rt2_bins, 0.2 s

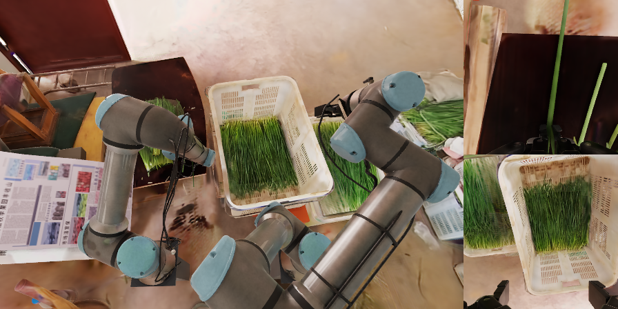R 377 -326 606, 47 3 -88, -1 100 3, 88. L 554 188 11, 0 0 -100, -22 97 0, 8. Camera -97 8 1248, 47 -3 -88, -2 -100 2

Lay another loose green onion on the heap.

0 128 128 128 128 128 128 0 129 128 133 128 128 128 232
